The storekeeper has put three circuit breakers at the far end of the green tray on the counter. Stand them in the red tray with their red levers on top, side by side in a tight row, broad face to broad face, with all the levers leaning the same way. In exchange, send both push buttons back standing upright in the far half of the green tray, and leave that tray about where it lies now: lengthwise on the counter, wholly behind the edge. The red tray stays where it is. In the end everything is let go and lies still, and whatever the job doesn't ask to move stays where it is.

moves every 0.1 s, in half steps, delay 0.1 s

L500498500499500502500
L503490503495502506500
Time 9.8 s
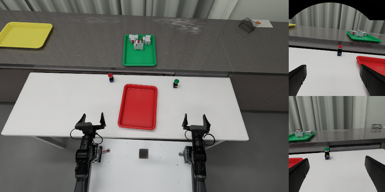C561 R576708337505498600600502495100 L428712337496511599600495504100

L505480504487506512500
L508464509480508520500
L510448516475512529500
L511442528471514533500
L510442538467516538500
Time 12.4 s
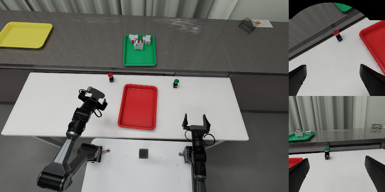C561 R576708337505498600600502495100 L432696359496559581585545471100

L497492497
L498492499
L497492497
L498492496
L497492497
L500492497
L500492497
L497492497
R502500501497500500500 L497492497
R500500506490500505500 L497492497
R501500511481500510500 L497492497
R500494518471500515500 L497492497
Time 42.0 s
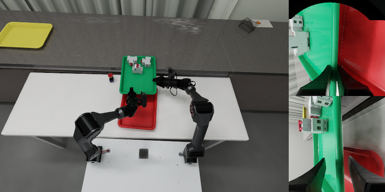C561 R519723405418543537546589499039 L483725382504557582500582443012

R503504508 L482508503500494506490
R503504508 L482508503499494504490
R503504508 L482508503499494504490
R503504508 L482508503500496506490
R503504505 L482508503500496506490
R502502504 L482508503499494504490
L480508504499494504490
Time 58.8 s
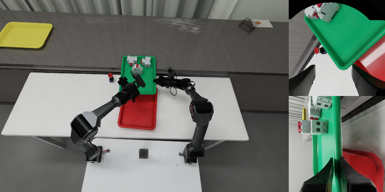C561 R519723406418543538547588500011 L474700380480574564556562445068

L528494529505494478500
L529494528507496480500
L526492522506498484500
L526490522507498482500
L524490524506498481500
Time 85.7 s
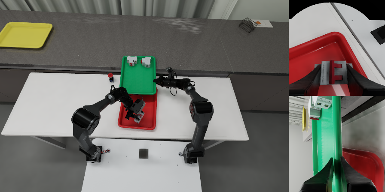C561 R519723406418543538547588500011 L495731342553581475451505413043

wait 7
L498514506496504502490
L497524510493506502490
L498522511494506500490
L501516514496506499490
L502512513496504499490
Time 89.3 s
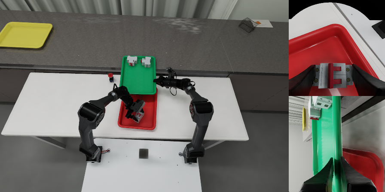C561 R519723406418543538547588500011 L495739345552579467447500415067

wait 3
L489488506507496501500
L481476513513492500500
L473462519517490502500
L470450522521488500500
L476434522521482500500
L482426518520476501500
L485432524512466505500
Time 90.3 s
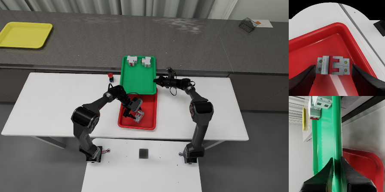C561 R519723406418543538547588500011 L490730347553583480454509412067

L485444529506460508500
L488454542505456510500
L491454553508454507500
L496460554509460505500
L498468548510468501500
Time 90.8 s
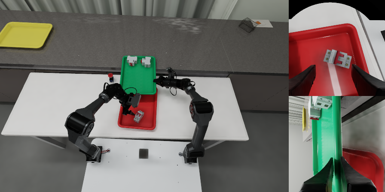C561 R519723406418543538547588500011 L487722352549587494479505402067

L499472544511474499500
L500474540511476499500
L501476535513482498500
L501474538513482498500
L501472538513482498500
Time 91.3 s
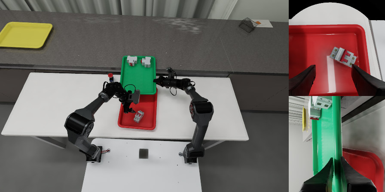C561 R519723406418543538547588500011 L487721354548588498490504401067

L501474535513486498500
L502476531513490498500
L502478528514494496500
L503480527514494496500
L503480527514494496500
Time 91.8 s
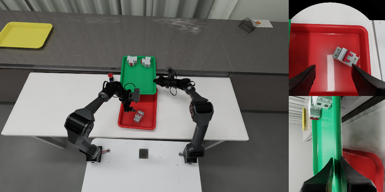C561 R519723406418543538547588500011 L487720356548588501493504400067

L503480527514494496500
L502480525514494496500
L503480524514494496500
L503480524511496496500
L503482524511496496500
L503482524511496496500
L503482524513496498500
L503482524511496496500
L502484523511496496500
L502484523511496496500
L502484523511496496500
L503484521511496496500
L503484521511496496500
L504484520511496496500
L504484520510496498500
L503484518510496498500
L503484518510496498500
L501486520510496498500
L501486520510496498500
L501486520510496498500
L501486520510496498500
L503486518510496498500
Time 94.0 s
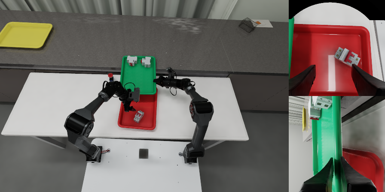C561 R519723406418543538547588500011 L487720357548588503494506400067

L501488514508498497500
L499490510505498497500
L499492507
L500494506
L502494504
L502494504
L503494505
L503494505
L502494504
L502494504
L503494505
L503494505
L502494504
L501490514503492500500
L500486521503484500500
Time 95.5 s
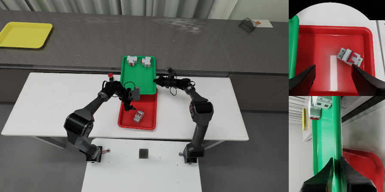C561 R519723406418543538547588500011 L487719358548587504495508400067

L498480536503470500500
L496480547503460500500
L494478553501452498500
L493480557501450498500
L492484559501448498500
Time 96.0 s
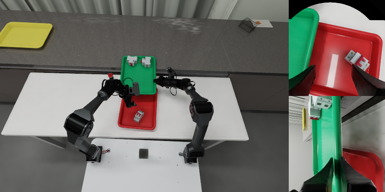C561 R519723406418543538547588500011 L486715365545588516521507402067

L492488562503448497500
L491492563503450497500
L492492559504454495500
L494492550505464497500
L495492546507470498500
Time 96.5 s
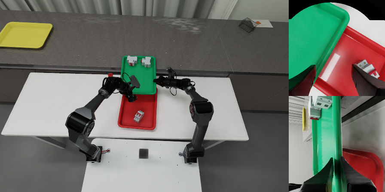C561 R519723406418543538547588500011 L485714374538588528553504415067

L496492541508476499500
L497492540510478498500
L497490537510480498500
L501490533510486498500
L501488533510488498500
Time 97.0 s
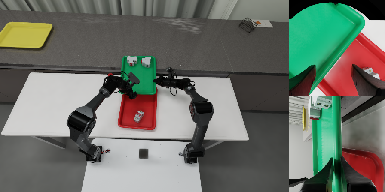C561 R519723406418543538547588500011 L484714378535588533564503423067

L500488534511486499500
L498488533511488499500
L499490528511492499500
L502490525511496499500
L502488523513498500500
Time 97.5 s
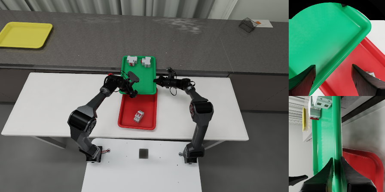C561 R519723406418543538547588500011 L483714380533588534568503427067

L502488523513498500500
L501488520513500500500
L501488520510500501500
L501488520510500501500
L503490518510500501500
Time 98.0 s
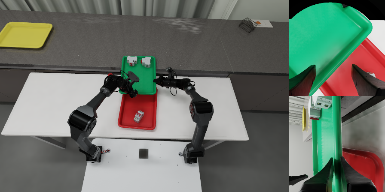C561 R519723406418543538547588500011 L483714380533587535569503427067

L501490517510500501500
L501492517510500501500
L501492517510500501500
L501490517510500501500
L501490517510500501500
L501492517510500501500
L501492517510500501500
L501490517510500501500
L501490517510500501500
L501490517510500501500
L499490526510492501500
L497490534511486499500
L495490546511474496500
L493490554512466495500
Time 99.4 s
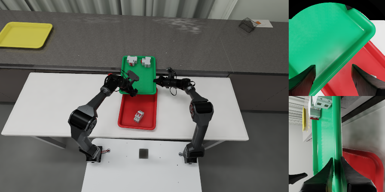C561 R519723406418543538547588500011 L483714383531587538573504432067

L492488562514462493500
L492486564515462492500
L494484556514472493500
L495482549515478495500
L496480544515482495500
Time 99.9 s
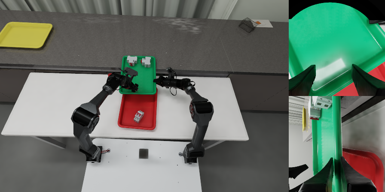C561 R519723406418543538547588500011 L481715391524585546588502452067

L496480541517484496500
L497480540517486496500
L497480534515490497500
L498478533517490499500
L497476534517492499500
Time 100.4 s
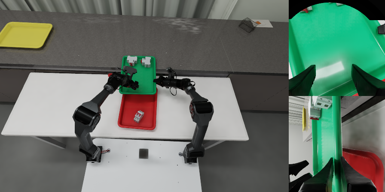C561 R519723406418543538547588500011 L481715395521584550592500462067

L498476536517492499500
L501476530517496499500
L500476524516498500500
L500476521514500502500
L501478520514502502500
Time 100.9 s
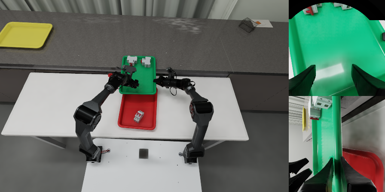C561 R519723406418543538547588500011 L480715397519583553594500467067

L503478518513502500500
L503478518513504500500
L501476517514504502500
L501476517514504502500
L501476517513502500500
L501476517513502500500
L501476517514502502500
L501476517514504502500
L501476517514504502500
L500476524516500500500
L498476533517494499500
L497474540518490497500
L497474540520490499500
L497472540520492499500
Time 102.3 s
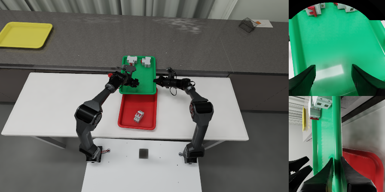C561 R519723406418543538547588500011 L480716400517582555596500472067

L498472536520494499500
L501470535520496499500
L501470535520496499500
L501470533518498500500
L502470525516500500500
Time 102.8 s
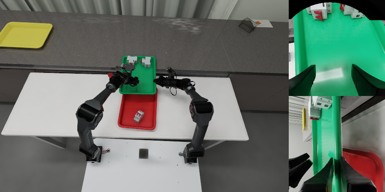C561 R519723406418543538547588500011 L479716404514580559598499478067

L501470520516502500500
L503470518516504500500
L501470517516504503500
L501470517516504503500
L501470517514504502500
L503470515514504502500
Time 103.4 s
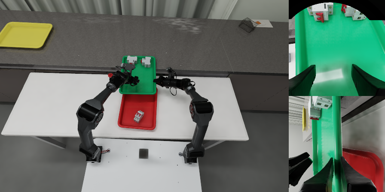C561 R519723406418543538547588500011 L479716404514579559598499479067

L501470517514504502500
L503470515514504502500
L503470515514504502500
L503470515514504502500
L503470515514504502500
L503470515514504502500
L502474513513504500500
L502480510510502501500
L500484506507502501500
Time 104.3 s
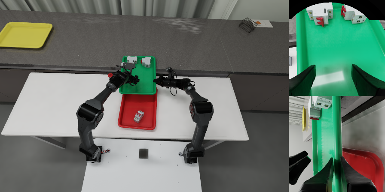C561 R519723406418543538547588500011 L479714406514577562597500478067

L500486503
L502486501
L502486501
L502486501
L502486501
L502486501
L502486501
L500488503
L500490503
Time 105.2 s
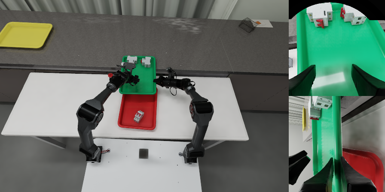C561 R519723406418543538547588500011 L479713406514576563597501477067

L500494500
hold
hold
hold
hold
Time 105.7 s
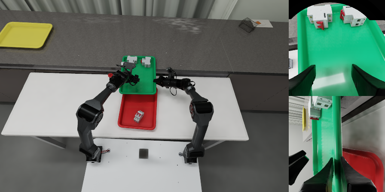C561 R519723406418543538547588500011 L479712406514576564597501477067

L497498516505494497500
L494498532510488495500
L491496556516480493500
L489500577521476491500
L490504589525478492500
L489506586527482497500
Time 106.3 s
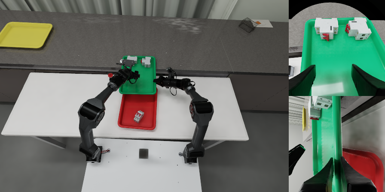C561 R519723406418543538547588500011 L479711419509565575599498490067

L489504567521488500500
L491504556517492502500
L492502549516496503500
L491502545513496503500
L487502539513496503500
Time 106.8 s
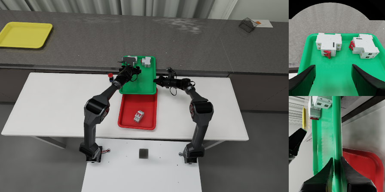C561 R519723406418543538547588500011 L480712429507555583600499493067

L485502527507496504500
L485502521506498502500
L485504521505498504500
L483504523505496504500
L483506523505496504500
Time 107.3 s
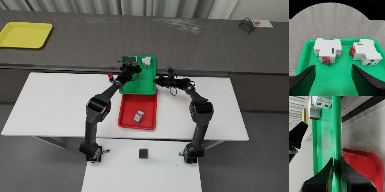C561 R519723406418543538547588500011 L481713433508552585600499492067

L483506523505496504500
L483502517502496504500
L482500511502496504500
L481498507502494504500
L480498504500494503500
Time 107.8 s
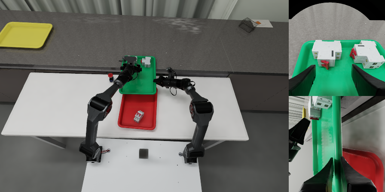C561 R519723406418543538547588500011 L481714435508551586600499492067

L480498504499494504500
L480500504499496504500
L480500504499496504500
L480500504499496504500
L480500504499494504500
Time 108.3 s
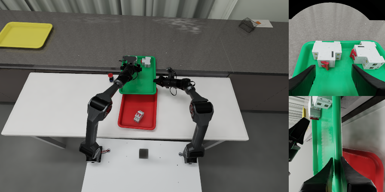C561 R519723406418543538547588500011 L481714435508550586600499492067

L480500504499494504500
L480498504500494503500
L479498503499494504500
L479498503499494504500
L480500501499496504500
L476508516
L472516529500498506500
L469524539500500506500
L469524539
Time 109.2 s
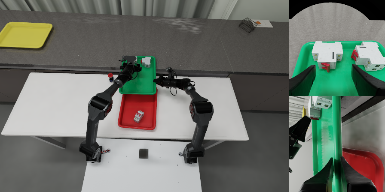C561 R519723406418543538547588500011 L480716438508550586600499491067

L474518533500500503500
L478510529
L482506524
L485502521
L486500517
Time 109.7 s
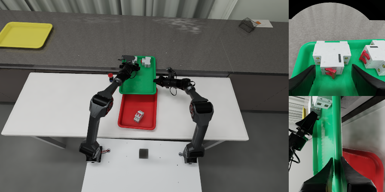C561 R519723406418543538547588500011 L478721443509551586599500489067

L487498515
L486498517
L484498518
L484496515
L484494510
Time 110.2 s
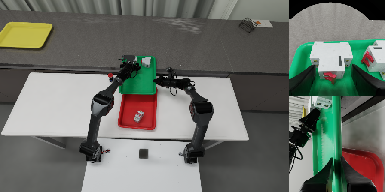C561 R519723406418543538547588500011 L479724446510551586599500489067

L484490507
L483488504
L483488504
L482488503
L482488503
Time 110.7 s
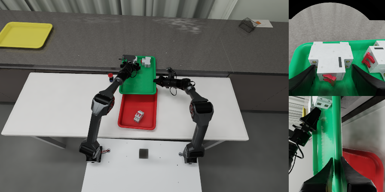C561 R519723406418543538547588500011 L479724447510551586599500489067

L482488503
L482488503
L482488503
L483490501
L487490502
L494490500
L497490500
L497490500
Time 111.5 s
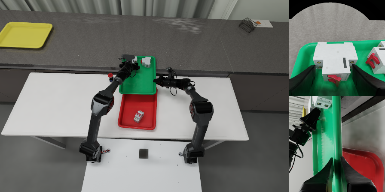C561 R519723406418543538547588500011 L477724447508551586600501490067

L498490499
L498492499
L498492499
L498492499
L497492500
L497490500
L498492499
L497492500
L498492499
L498492499503500500460
L498492499503500500460
L498492499503500500460
L500492500502502501460
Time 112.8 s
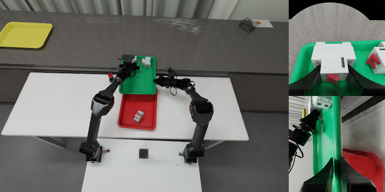C561 R519723406418543538547588500011 L477724447508551586600500491044

L500492500502502501460
L500492500502502501460
L500492500
L500492500
L500468497
L501446493506502500490
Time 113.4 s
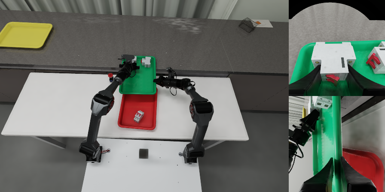C561 R519723406418543538547588500011 L477723447508551586600501490044

L499430492
L499412489506500500490
L492406485505502507490
L484406479505504512490
L469420471502506525490
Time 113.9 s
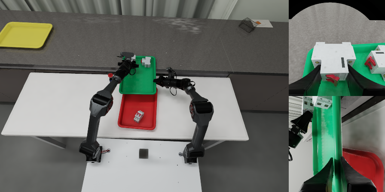C561 R519723406418543538547588500011 L474713443505554584599507490044

L456434468500506534490
L443450462496506541490
L439464458491504545490
L437472454489506546490
L435476452488506548490
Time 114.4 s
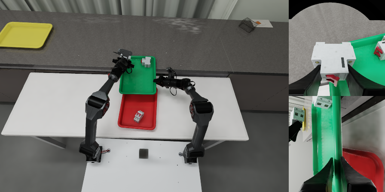C561 R519723406418543538547588500011 L464707436494560580594530485044

L434480448485508548490
L433484445484510547490
L435496441479510546490
L437504435475512544490
L456504457483508533490
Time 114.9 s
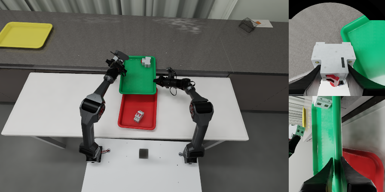C561 R519723406418543538547588500011 L451705423481567571581552473044

L460512452481508528490
L460520445475508526490
L465520452478508523490
L466526444473508522490
L468534436469510521490
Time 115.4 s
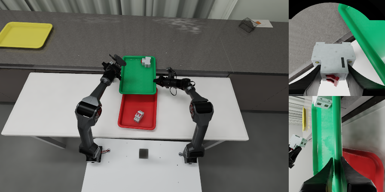C561 R519723406418543538547588500011 L444706413475574563571558460044

L470534440472508518490
L472540434469508515490
L473544427465508513490
L476546424464508511490
L478550418464504508490
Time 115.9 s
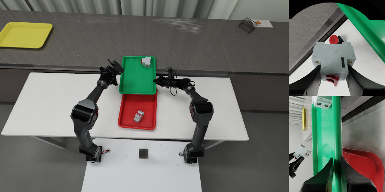C561 R519723406418543538547588500011 L440711398474584548564552443044

L484554415463502503490
L485558410462500501490
L488548434469498502490
L495548432470494495490
L503552423468486488490
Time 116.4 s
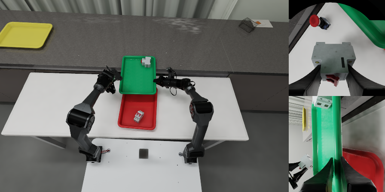C561 R519723406418543538547588500011 L439715386477590536564542436044

L504552422468486488490
L512554421469478484490
L521552423469472478490
L531550427470464474490
L536548431471462472490
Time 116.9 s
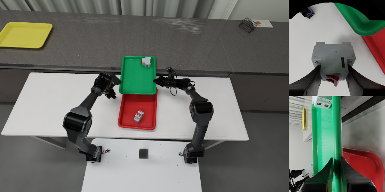C561 R519723406418543538547588500011 L443719374488596523578524442044

L539544436471458472490
L540542442471458472490
L543538447471456472490
L544536448470456474490
L547532451470456474490
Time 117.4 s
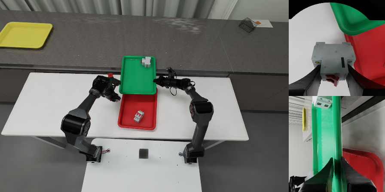C561 R519723406418543538547588500011 L451721367502599516593503464044

L547532451468456475490
L548530454467456474490
L548530454466454476490
L546530458464456477490
L542528460464460480490
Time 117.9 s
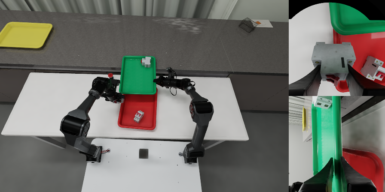C561 R519723406418543538547588500011 L459721363515598510599486492044

L537528463467468483490
L533530465468474485490
L530530465469476487490
L530528465469478487490
L529528467469480487490
